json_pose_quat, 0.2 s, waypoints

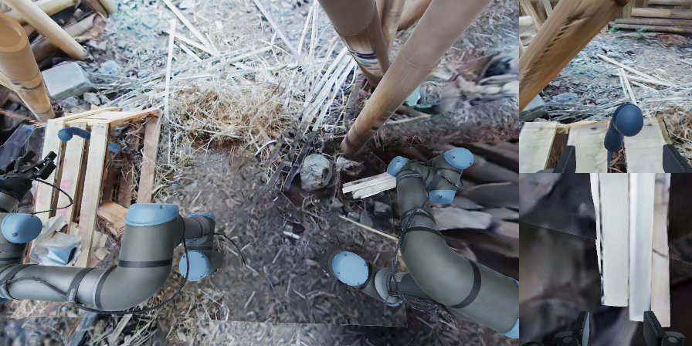R 383 -660 102, 0 -4 -100, 97 26 -1, 49. L 389 783 461, 92 -4 -39, -4 -100 0, 74. Camera 144 13 1141, 25 4 -97, 1 -100 -4
{"right": {"position": [0.383, -0.660, 0.102], "rotation": [0.013, 0.609, 0.793, -0.015], "gripper": 0.049}, "left": {"position": [0.389, 0.783, 0.461], "rotation": [0.013, 0.834, -0.017, 0.551], "gripper": 0.074}}

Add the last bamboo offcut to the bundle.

{"right": {"position": [0.383, -0.660, 0.167], "rotation": [0.014, 0.609, 0.793, -0.015], "gripper": 0.050}, "left": {"gripper": 0.075}}
